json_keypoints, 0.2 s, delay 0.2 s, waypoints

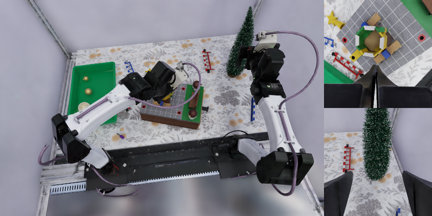R 343 -381 300, 96 -23 -16, -21 -97 15, 85. L 244 15 224, 50 -38 -78, -82 -49 -29, 0. Camera -167 44 881, 46 -3 -89, -11 -99 -2
{"right": {"points": [227.6, -353.3, 319.1, 353.6, -330.1, 292.2, 332.1, -431.3, 307.5]}, "left": {"points": [183.9, 61.5, 317.3, 235.5, 10.5, 221.1, 252.0, 20.2, 226.9]}}

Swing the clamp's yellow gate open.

{"right": {"points": [228.2, -353.1, 319.3, 354.2, -330.3, 292.1, 332.1, -431.7, 307.0]}, "left": {"points": [235.2, 51.4, 315.9, 263.2, 15.5, 204.5, 281.5, 12.2, 211.9]}}
